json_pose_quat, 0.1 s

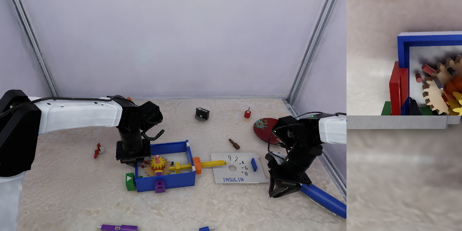R 195 -287 63, -14 24 -96, -3 -97 -24, 17. L 301 132 67, 13 2 -99, 13 -99 0, 8. Camera -169 10 665, 77 0 -64, 0 -100 0
{"right": {"position": [0.195, -0.287, 0.063], "rotation": [0.120, -0.990, 0.008, 0.072], "gripper": 0.017}, "left": {"position": [0.301, 0.132, 0.067], "rotation": [0.005, -0.996, -0.063, -0.065], "gripper": 0.008}}

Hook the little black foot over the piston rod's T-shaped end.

{"right": {"position": [0.213, -0.284, 0.080], "rotation": [0.174, -0.980, -0.098, -0.005], "gripper": 0.000}, "left": {"position": [0.302, 0.132, 0.067], "gripper": 0.004}}
